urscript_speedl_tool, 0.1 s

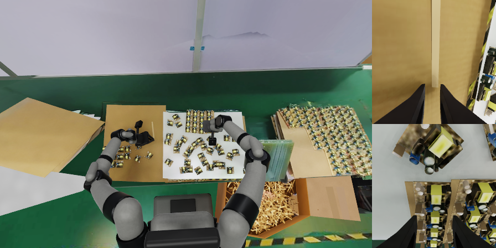R 160 1116 468, 1 96 27, -100 1 1, 34. L -197 1154 404, 58 78 21, 79 -61 8, 15. Camera 1163, 1 91 40, 100 -1 0

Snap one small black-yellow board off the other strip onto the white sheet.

speedl(in_tool([-0.005, -0.007, 0.012, 0.00, 0.00, 0.00]), a=5) # right
rq_move(153) # right
speedl(in_tool([0.018, 0.047, -0.085, -0.04, -0.01, 0.00]), a=5) # left
rq_move(209) # left
